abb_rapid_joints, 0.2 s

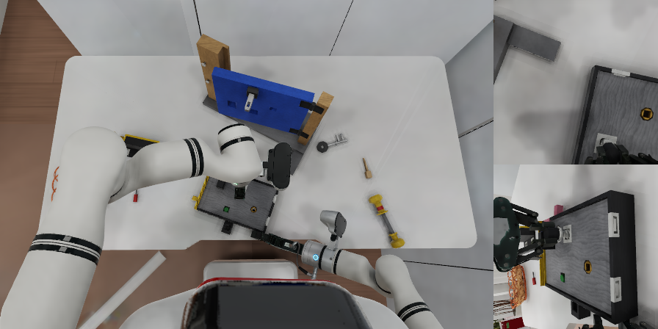R joints -19 113 -121 -73 -80 -47 149, 172 -21 27, 29 81 -50, -17 -47 -87, 22. L joints -81 -106 155 62 99 65 -157, 302 24 66, 1 0 -100, -100 9 -1, 17. Camera 147 19 872, 25 -1 -97, -2 -100 1
T_ROB_R: MoveAbsJ [-19.0,112.6,-120.9,-72.6,-79.5,-47.5,149.2], vmax, fine, tool0;
T_ROB_R: g_MoveTo 22.0;
T_ROB_L: MoveAbsJ [-81.5,-106.4,155.3,62.0,99.0,65.4,-157.0], vmax, fine, tool0;
T_ROB_L: g_MoveTo 17.1;

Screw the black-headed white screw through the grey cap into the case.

T_ROB_R: g_MoveTo 21.8;
T_ROB_L: MoveAbsJ [-81.4,-106.5,155.3,61.9,99.0,65.4,-156.9], vmax, fine, tool0;
T_ROB_L: g_MoveTo 0.0;
